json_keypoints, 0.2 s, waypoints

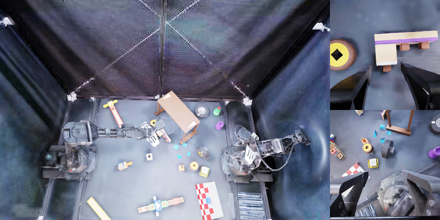R 24 -364 254, 12 52 -85, 86 -48 -17, 61. L 170 22 26, 27 -40 -87, -83 -56 0, 45. Camera -228 6 1245, 42 -3 -91, 1 -100 3
{"right": {"points": [9.8, -426.6, 355.5, -10.6, -345.1, 260.9, 58.9, -383.9, 246.9]}, "left": {"points": [137.5, 69.6, 130.9, 143.2, 3.4, 25.8, 197.2, 39.7, 26.0]}}

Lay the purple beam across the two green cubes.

{"right": {"points": [9.8, -426.8, 355.6, -10.8, -345.2, 261.0, 58.8, -383.9, 247.1]}, "left": {"points": [143.6, 61.5, 126.0, 149.8, -6.2, 22.2, 202.8, 29.4, 21.8]}}
